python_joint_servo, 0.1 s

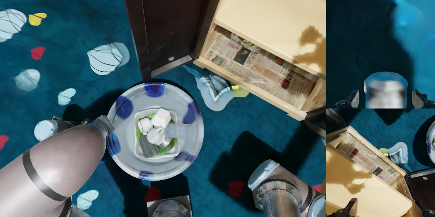R joints 45 -126 110 -93 -70 -42, 376 -274 622, 47 3 -88, -2 100 3, 88. L joints 120 -45 117 -166 -100 5, 425 568 49, 16 -11 -98, -42 89 -17, 87. Camera 209 219 1101, 24 -4 -97, -14 -99 0
right.servo_j([0.785, -2.193, 1.923, -1.629, -1.214, -0.725])
right.gripper.move(0.088)
left.servo_j([2.092, -0.790, 2.039, -2.896, -1.740, 0.083])
left.gripper.move(0.087)

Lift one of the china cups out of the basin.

left.servo_j([2.084, -0.964, 2.069, -2.721, -1.743, 0.167])
left.gripper.move(0.088)
